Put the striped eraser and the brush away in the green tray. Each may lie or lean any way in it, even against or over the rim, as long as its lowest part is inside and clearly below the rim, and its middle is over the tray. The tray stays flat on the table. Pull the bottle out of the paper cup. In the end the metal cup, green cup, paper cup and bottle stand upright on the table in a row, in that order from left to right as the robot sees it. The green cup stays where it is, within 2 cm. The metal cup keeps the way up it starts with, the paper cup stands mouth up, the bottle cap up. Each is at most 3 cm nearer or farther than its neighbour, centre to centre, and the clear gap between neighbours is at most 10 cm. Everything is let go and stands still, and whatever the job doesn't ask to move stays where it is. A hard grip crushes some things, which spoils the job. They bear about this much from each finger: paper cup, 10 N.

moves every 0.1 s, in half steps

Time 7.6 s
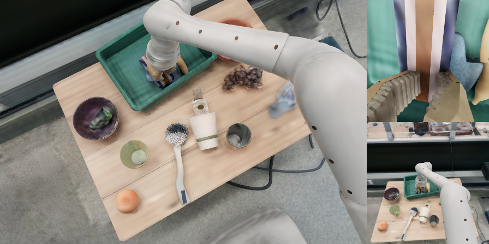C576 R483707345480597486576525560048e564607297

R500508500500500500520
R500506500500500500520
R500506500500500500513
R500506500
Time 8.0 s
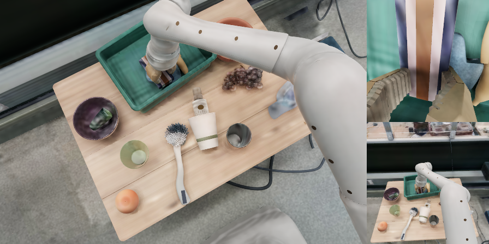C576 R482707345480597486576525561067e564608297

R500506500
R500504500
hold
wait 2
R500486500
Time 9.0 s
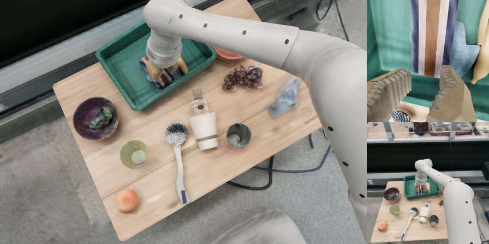C576 R486695340481597485576524560067e570599295

R573432416504498497500
R586448406504496497492
R591454405504498499492
R591466401504498497486
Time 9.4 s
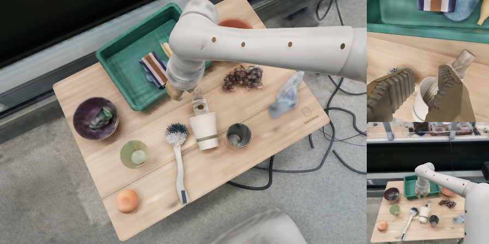C576 R502687319484598487575521562058e589584287

R593470401504496497490
R591474401504496497486
R591476401504498497491
R585480404504498497490
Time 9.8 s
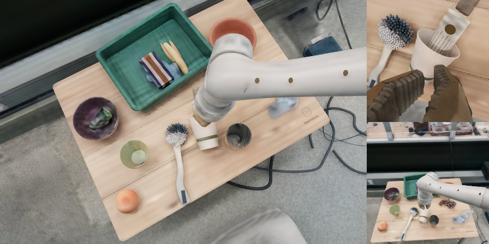C576 R520683298487599489574517565041e606573275

R582484410504498497494
R566490428502498498495
R553494444502500498500
R535498462
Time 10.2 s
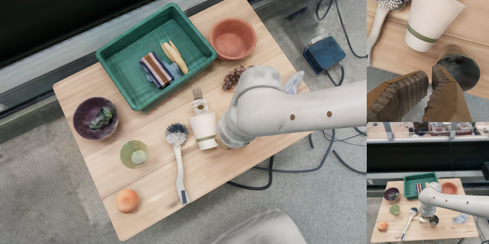C576 R532682284488599490574515566035e616566265

R523496475
R510496487
R504496497
hold
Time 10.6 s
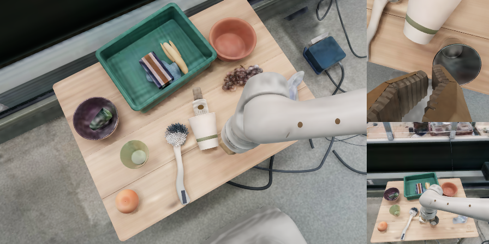C576 R534682282488599491574515566035e618565263

hold
hold
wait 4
R500516500
R500530502
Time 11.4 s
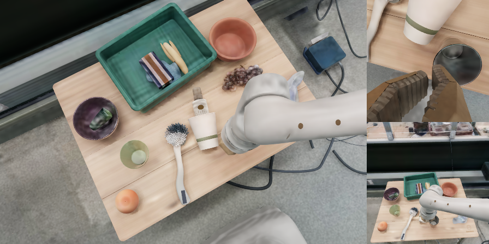C576 R534684282488599491574515566035e618565263

R500554502
R500568500
R501556496
R501538496
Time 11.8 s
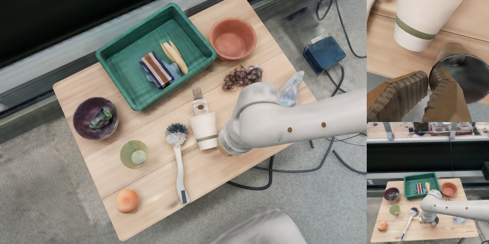C576 R534694282488599491574515566035e616570268

R500520500500498498487
R500512500500498498487
R500508500500498498476
R502506500500500500482
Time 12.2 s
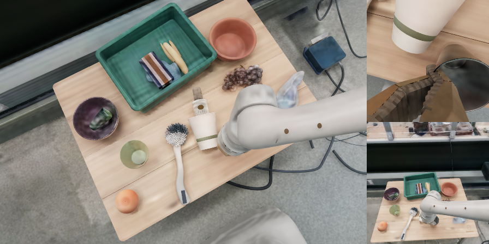C576 R534696282489599491574514566008e615571270

R502504500500500500492
R502504500
R502486500
R502468500
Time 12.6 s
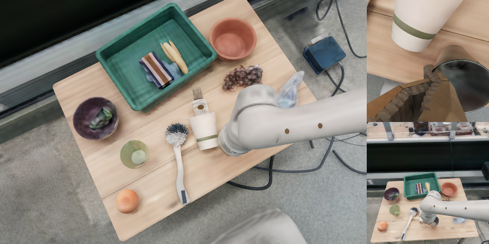C576 R535694281489599491573514566003e615570269

R498460502
R498462504
R498478504
R498490504
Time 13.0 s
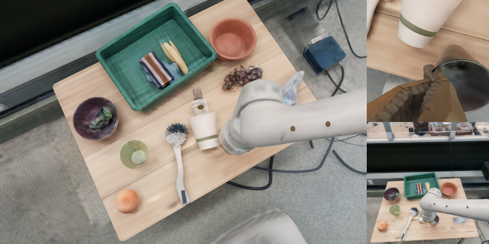C576 R535689282489599491574514566003e616568266

R498496502
R498496502
R498496502
hold
hold
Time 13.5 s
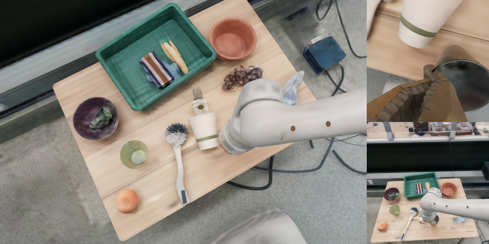C576 R534689282489599491574514566003e616567266

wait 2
R498484500500500500496
R494470497
R476440495
R461416491500500500505
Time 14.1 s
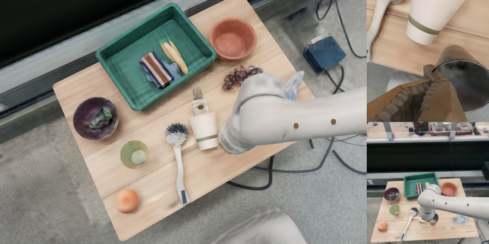C576 R532680281489599491574514566003e615564264

R421416484
R392428476
R369458465
R362482462
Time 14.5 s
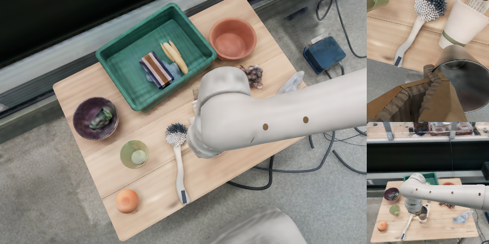C576 R510667276489599491575514565003e601562267

R360500460
R360506460
R360506460
R362506458
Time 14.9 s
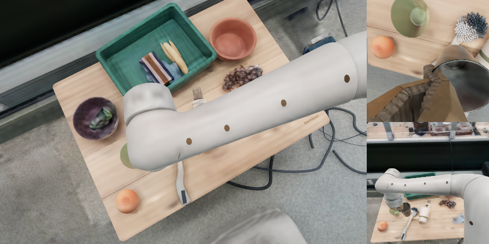C576 R482666269488599491574514565003e576567276

R362508458
R362508458
R362510458
R362512456
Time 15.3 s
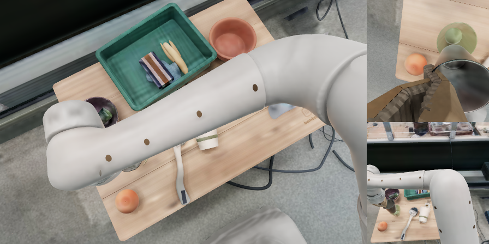C576 R454666263488599491574515565003e549574278

R370536457
R376560460
R413590471
R444610477
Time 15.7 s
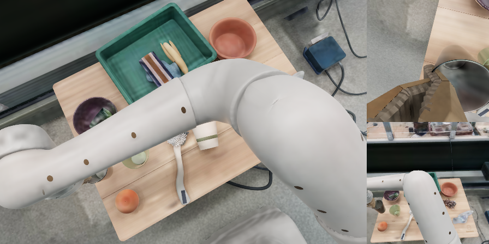C576 R433679256488599491574515566003e527584277

R477602489
R493586493
R500558498
R500540498
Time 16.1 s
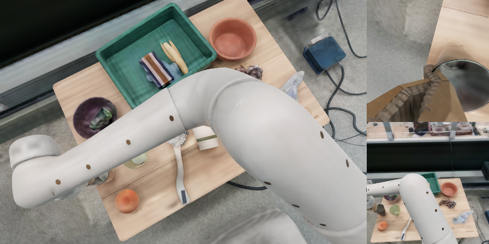C576 R431693256488599491574515566003e522591278

R500522498
R500516498
R500510498500500500527
R500508498500500500527
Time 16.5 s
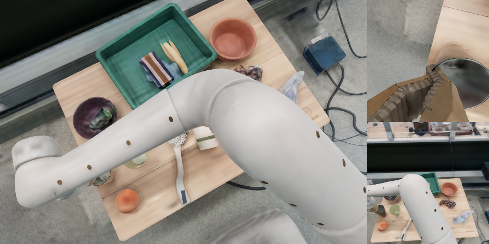C576 R431695255488599491574515566020e521592278

R500506500502500498517e495494495
R502506500e495494495
R501502496
R500502498
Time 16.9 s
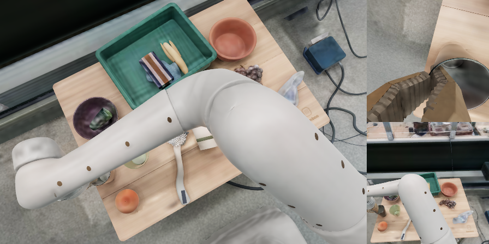C576 R431695255489599491574514566029e521592277

hold
hold
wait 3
R500486500
R500472500
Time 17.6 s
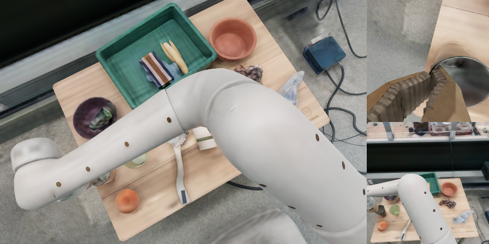C576 R431694255489599492574514566029e522590277

R506438503
R510410503500502502500
R553430525505514509500
R599462543510526513500
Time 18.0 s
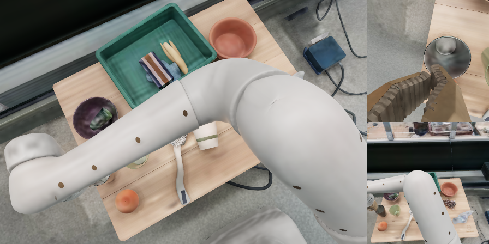C576 R438681257485599494578515561029e531582277

R626482556515530512506
R624486554515530512506
R623492550515528510510
R624494552515530510507
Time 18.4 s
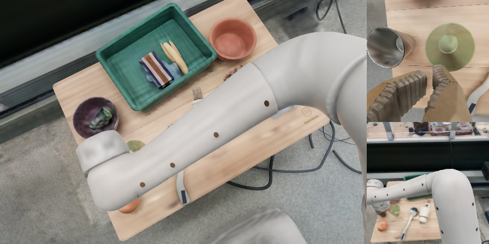C576 R463680266478597509588516544039e557571278

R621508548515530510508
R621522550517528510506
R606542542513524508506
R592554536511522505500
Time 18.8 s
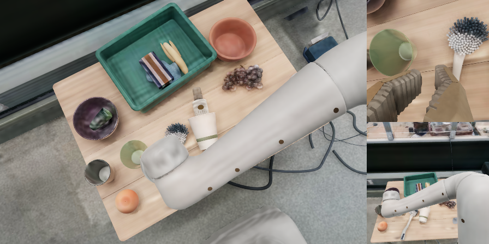C576 R486686275474594524594519527048e575565275

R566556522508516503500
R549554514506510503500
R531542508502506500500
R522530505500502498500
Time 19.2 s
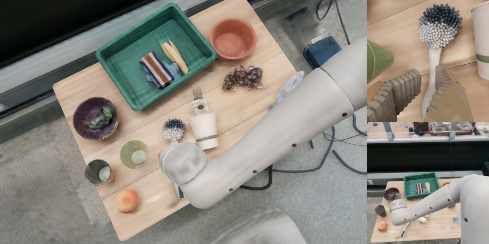C576 R494695278474592529596520521048e577567277

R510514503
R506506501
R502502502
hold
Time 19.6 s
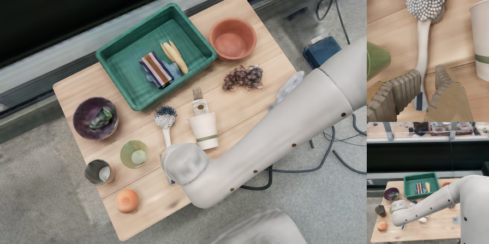C576 R495696278475592529596520521048e577568277

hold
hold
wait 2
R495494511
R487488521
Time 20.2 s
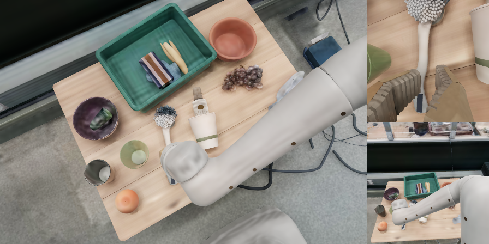C576 R494696280475592529596519522048e577568278

R472488547
R457490569
R460530557
R471566539
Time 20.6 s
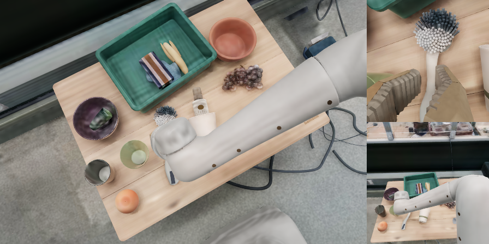C576 R487698292474592530596520521048e574572281

R486578514
R494570499
R497548494
R499532492
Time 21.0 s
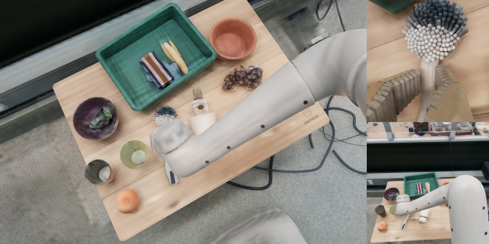C576 R486710294475592529596520521048e569580286

R499516496500500500489
R499510496500500500489
R499504496500498500460
R499502496500498500461
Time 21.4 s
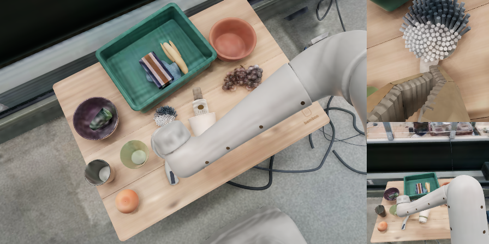C576 R486711293474592530596520521021e569581287

R499502496500500500476
R501502496500500500483
R501488496500498500484
R501474496498500500484
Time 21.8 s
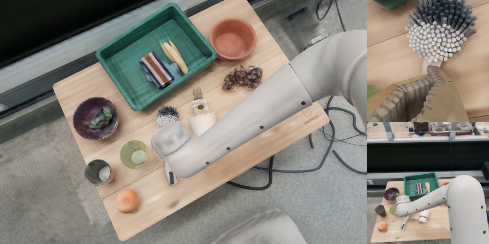C576 R487711293475592529596519521016e569580286

R498448500
R496432503
R495444505
R495462505
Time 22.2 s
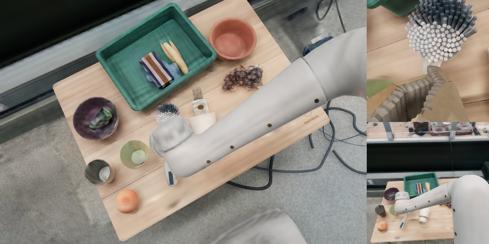C576 R487701293475593528596520521016e572575283

R498480504
R496488501
R498492502
R498494502
R498494502
R498494502
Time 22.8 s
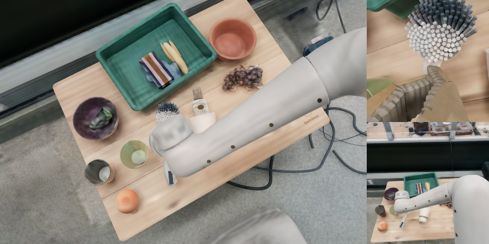C576 R486700293475592529596520521016e573574282

R498494502
hold
hold
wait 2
R498486502500498500490
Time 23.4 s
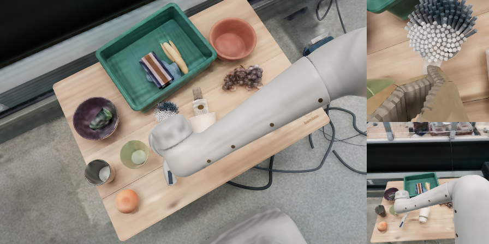C576 R486699293474592529596520521016e574573282

R498474504498496500490
R490444519494490499490
R482422530490486499490
R466418564488482500490
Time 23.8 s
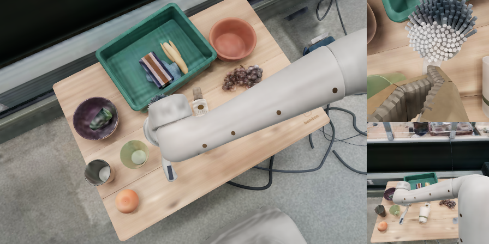C576 R483686297473594520593520530016e577570280

R454428589484478498490
R447458604482480496490
R438488605482480496490
R434512605482480496490
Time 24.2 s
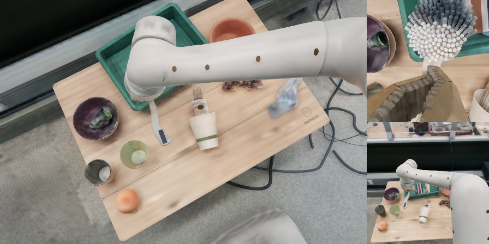C576 R472677319474596504588522543016e570578285

R432522604482478496490
R435544597485478494490
R436560591485480494490
R447582568487484494490
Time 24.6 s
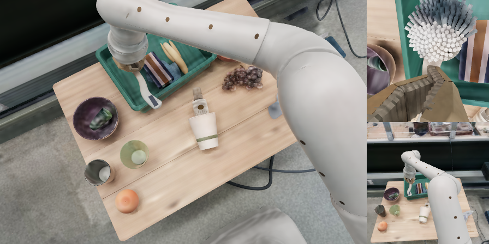C576 R460684340477597489580525554016e549597292

R457598551491488495490
R477594523495492495490
R489584505
R496556499
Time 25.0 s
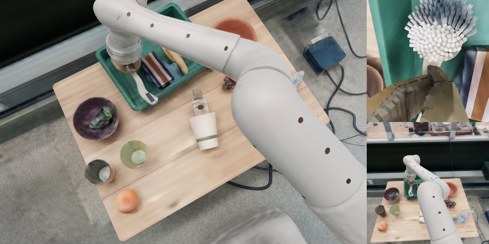C576 R456700345479597485579526556016e538612293

R500536502
R498520500
R498514500e492494499
R498510500500498500526e492490499
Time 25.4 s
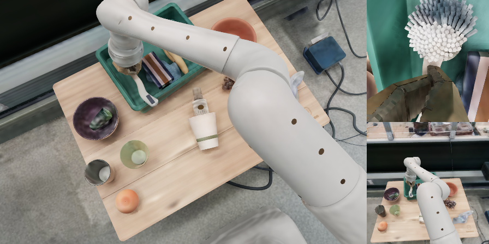C576 R456703345479597484579526556019e537613293

R502504500502498498526
R498500500502500498520
R498502500
hold
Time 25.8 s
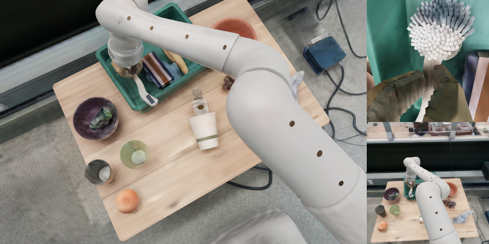C576 R456703345480597485579525556041e536612293

hold
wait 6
R500488500
R500474500
R506440497498500500500
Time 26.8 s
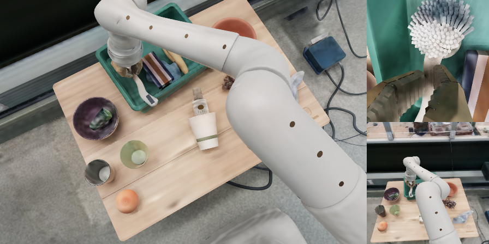C576 R457700344481597485579525556041e537610293

R511414493498502500500
R547414482493510493500
R583424466487516488500
R602446458483518488510e573424497
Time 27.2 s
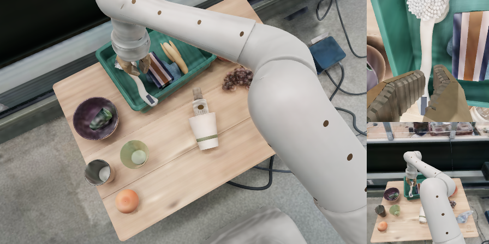C576 R467687338486597478585523548043e545600292

R608460455482520486510e573430495
R616476460482522484514
R614484456482520486510
R615496454480520485514
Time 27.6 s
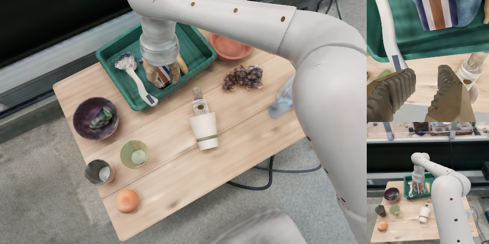C576 R490684327493594467593518532061e559590292

R611502452478522485510
R600516456481520488510e557476495
R589524463483516490506e547478496
R572526475487514490500
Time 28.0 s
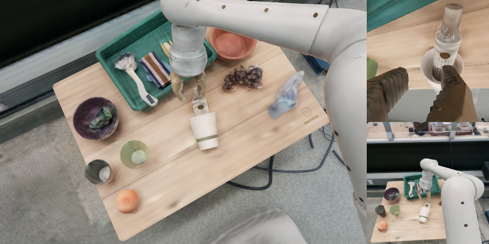C576 R509688318497589455598512517073e569587292

R555528483491512495500
R534524486494506497500
R521516491496504499500
R507506495
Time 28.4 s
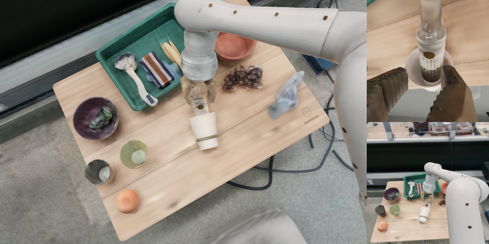C576 R515692316497588452599511513073e573588292

R504500499e494492497
Re490492497
R500496502
R498496500
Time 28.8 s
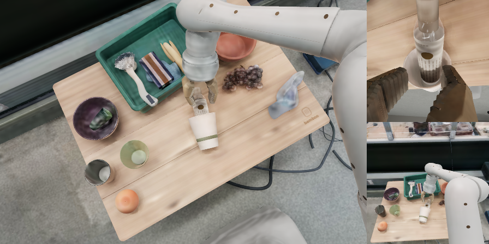C576 R516693316496587451599511512073e573587292

R498496500
R498496500
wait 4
R500510500
R500520500
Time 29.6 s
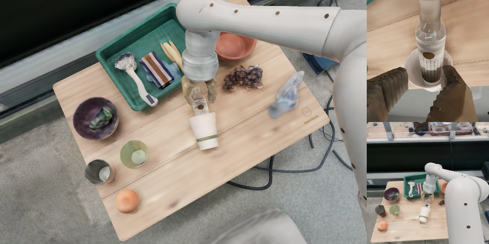C576 R515693316496587452599512512073e573588292

R502548500
R504568501
R504568499
R504560499e480526512
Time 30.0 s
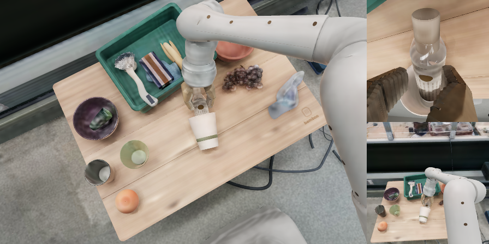C576 R515704316495587452599512512073e571593294

R504542501e481518506
R504528499
R502516498498500498489
R502512498498500498489
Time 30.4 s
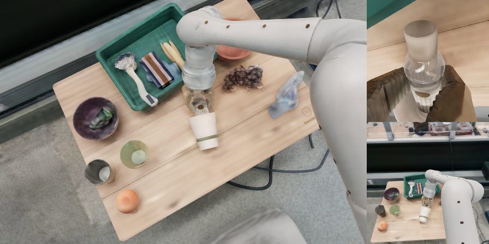C576 R516709316496587451599511512066e569595295

R500506500500500500460
R500504500500500500460
R502502500500500500460
R502502500500500500460
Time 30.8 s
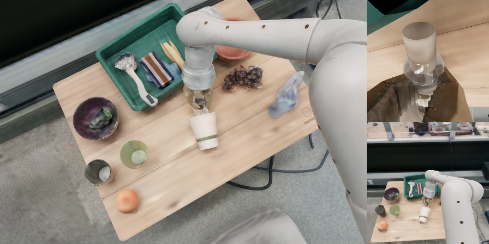C576 R515709316496587451599511512041e569595295

R502502500500500498460
R502502500500500498460
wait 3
R500494500508500501490
R500486500516500504490
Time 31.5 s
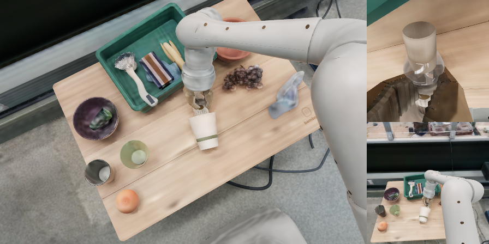C576 R516709316496589455599511513041e570592294

R500468498529500508490
R502452498539500509490
R499438504543498509490
R499436508545500510490
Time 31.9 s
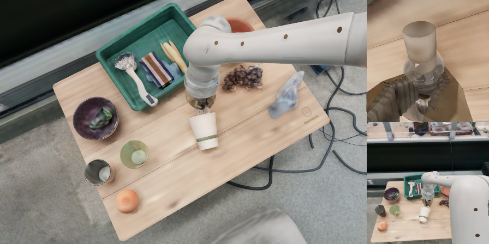C576 R516702316491598482598512516041e578575286

R495436524541500509490
R493438539537498507490
R488444551533498506490
R485444553531498508490
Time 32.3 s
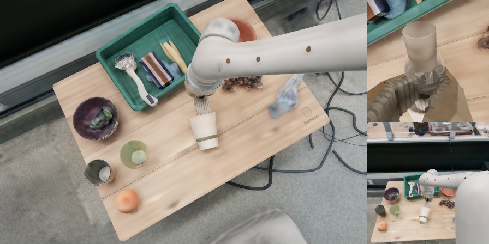C576 R514691325486599508597512519041e582563277

R487446553531500508490
R490448551530500506490
R490462535520498503490
R493474521512498502490
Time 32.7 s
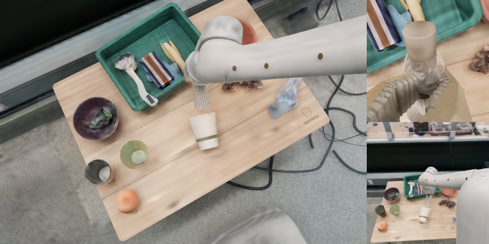C576 R513683334483595525597511522040e583558273

R495486509506500503490
R498492502
R500494500
R500494500
R500494500
